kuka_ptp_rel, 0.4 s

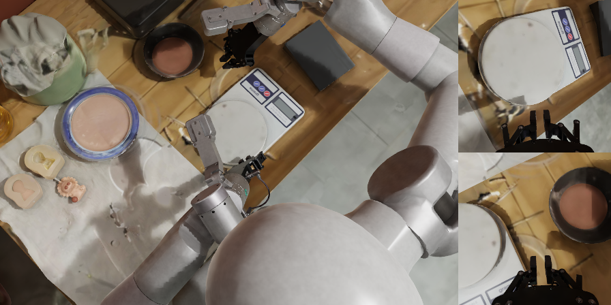R joints 24 58 -23 -90 11 32 72, 446 -271 92, 22 53 -82, 92 -38 0, 11. L joints -37 12 75 -119 -115 18 79, 253 -143 88, 25 -50 -83, -31 -85 42, 10. Camera 110 40 1067, 18 -17 -97, -69 -73 0

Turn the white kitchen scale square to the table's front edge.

R: PTP_REL {A1 7.24, A2 1.28, A3 -10.19, A4 1.98, A5 1.02, A6 -2.39, A7 -0.25}
R: GRIP(11.5)
L: PTP_REL {A1 -4.33, A2 -3.51, A3 5.63, A4 2.68, A5 -1.94, A6 -6.86, A7 -0.89}
L: GRIP(9.9)
